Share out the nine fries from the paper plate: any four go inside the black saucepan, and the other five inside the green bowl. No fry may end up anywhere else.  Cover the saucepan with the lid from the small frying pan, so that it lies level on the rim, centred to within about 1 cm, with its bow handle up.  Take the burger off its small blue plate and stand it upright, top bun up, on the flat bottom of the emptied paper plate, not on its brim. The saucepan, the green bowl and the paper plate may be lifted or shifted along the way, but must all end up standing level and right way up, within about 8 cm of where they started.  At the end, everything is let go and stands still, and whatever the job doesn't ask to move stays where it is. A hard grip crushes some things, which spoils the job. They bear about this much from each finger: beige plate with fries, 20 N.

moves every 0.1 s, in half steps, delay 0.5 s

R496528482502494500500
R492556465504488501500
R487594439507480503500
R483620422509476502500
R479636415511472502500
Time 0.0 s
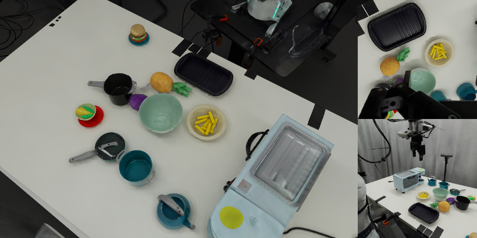C562 R541634421499598480555483418088e619560526

R474640411511470502500
R472638410511470504500
R469632407511470504500
R468630403511470504500
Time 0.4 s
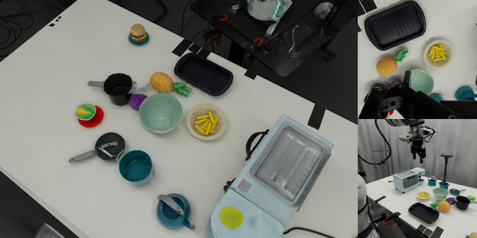C562 R540641416499598481559485421088e615559522

R468630401511468504500
R467630399511468502500
R467632399511470502500
R464632395509470502500
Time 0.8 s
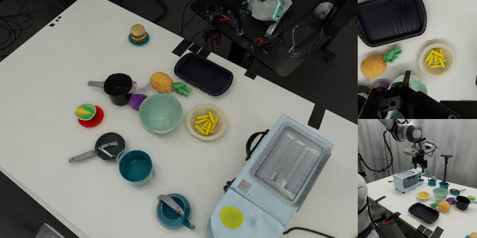C562 R538665403501599486570490430088e601557504

R464632393509470502500
R466628393509470502500
R466624393509470502500
R469604407507476503500
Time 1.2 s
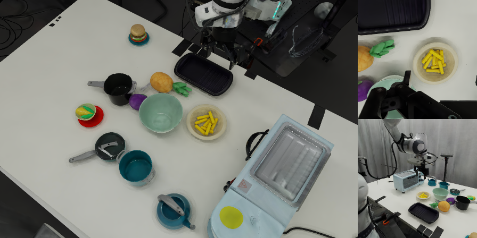C562 R535684391501600492580494440088e587562486

R470584421505480503500
R472558441505484503500
R474536457503488503500
R479518472503492503500
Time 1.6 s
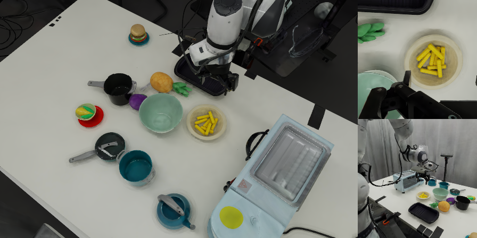C562 R533701380502600497587497450088e576571472

R482506485503494503500
R487500495503494503500
R490498500505496503500
R490498502505496503500
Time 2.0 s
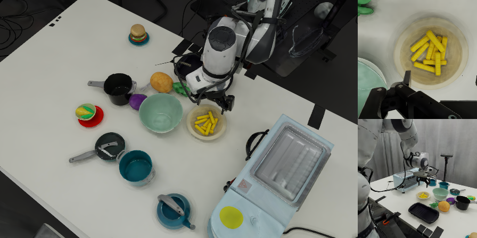C562 R531715368502600499591498458088e569582460

R490498502505496503500
R492498502
R494500501
hold
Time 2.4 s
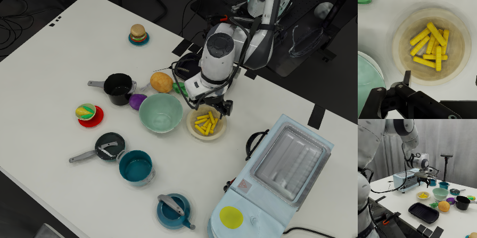C562 R530716366501600498591498459088e568584458

hold
hold
hold
hold
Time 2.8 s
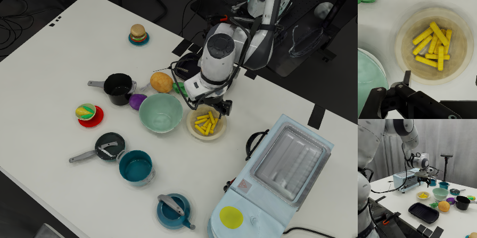C562 R529716367500600500592500460088e569585457

hold
R509518484491498504460
R516536470481494506460
R519568465472492510460
R521596473470492511460
R516604488477494509462
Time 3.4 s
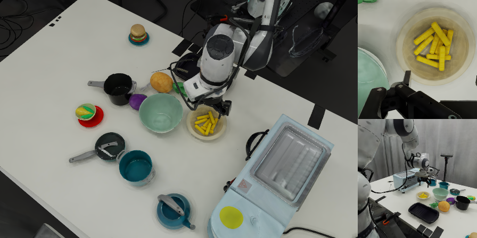C562 R528716367500600500592500461088e569585457

R508600498487498505471
R502578500492500502480
R497556497492502502489
R498534498494502501500
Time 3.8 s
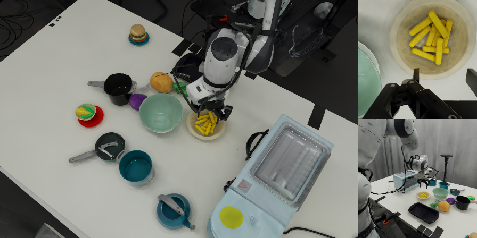C562 R530723361496599490593500464058e568588454

R500520502495502503500
R502508502495502503500
R502500500494502501500
R504498499494502501500
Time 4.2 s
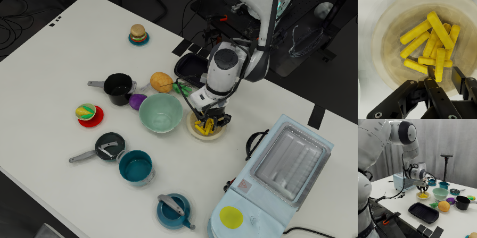C562 R532738362495599486594500466028e566594450

hold
hold
hold
R503498503
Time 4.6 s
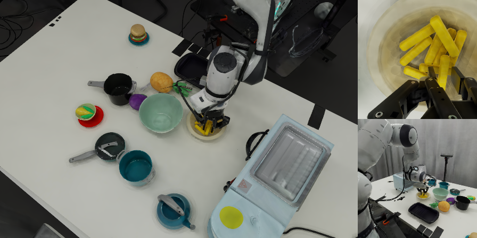C562 R532740363495599486594500466028e565597449

R503498505
R501498506
R501496504
R499494504
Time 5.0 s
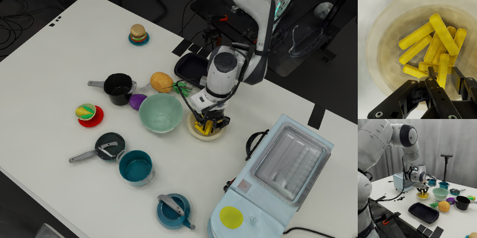C562 R532740362494599485594500466028e566597449

R498494502
R498494502
R498494502
R500494502
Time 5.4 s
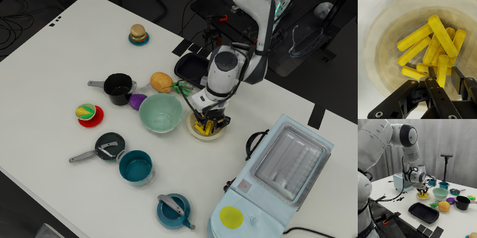C562 R532741362494598483594500466028e565597449

R500494502
R502496502
hold
hold
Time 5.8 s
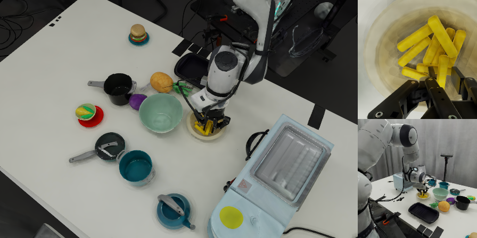C562 R532741362494598483594500465028e565597449

hold
R502500500502500500472
R502500500502500500471
R502500500502500500474
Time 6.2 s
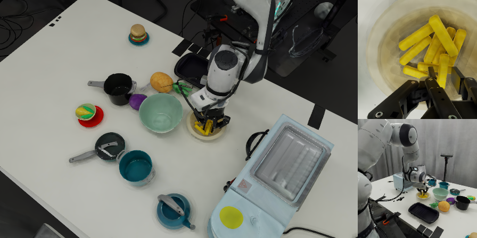C562 R532740363494598483594500465028e566596449

R502500500502500500484
R502500500502500500490
R500500498500500500490
R500500498500500500490
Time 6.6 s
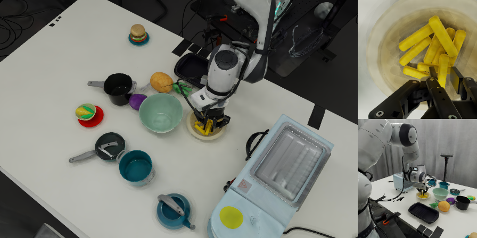C562 R532740363494598483594500465021e566596449

hold
hold
hold
hold
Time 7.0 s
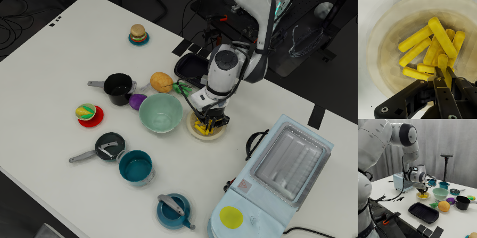C562 R532740363494599484594500465010e566596450

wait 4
R499476504
R498452509
R489410515
R479378525
R458362540502496498490
R442362552505490497490
R407400570507486496490
R382440579507484496490
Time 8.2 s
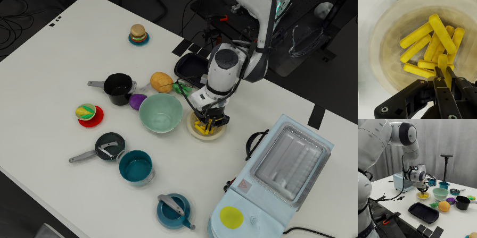C562 R531735362493598484594501465010e566592452

R364480581505484495490
R355502575505484493490
R351510566505484493490
R348512554503482493490
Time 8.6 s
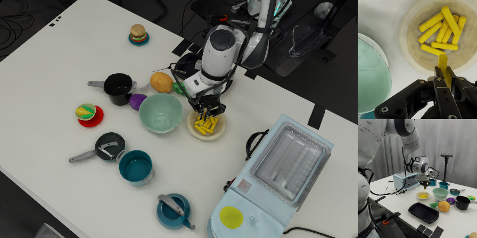C562 R523717365493599486594502466010e566584459

R346516546502480491490
R343518541502480491490
R339522540502480491490
R336524536502480491490
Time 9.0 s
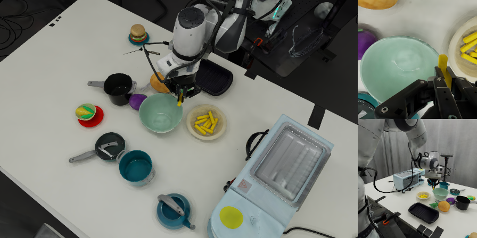C562 R498710382493599492596504472010e560582468

R332526537502480491490
R330530538503478493490
R348558528501480494490
R369588519501482496490
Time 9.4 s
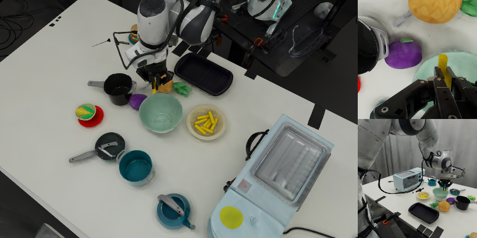C562 R475709394496600497598504480010e551588471

R412622501497486497490
R446644487498490498490
R469636480496492499490
R477616480496492501490
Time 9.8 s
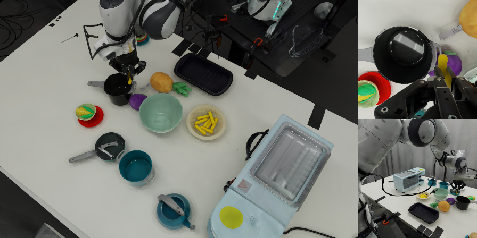C562 R452709404499600501599501488010e541599472

R477584480495492503490
R477562480495492505490
R487540487495492507490
R498528490495494507490
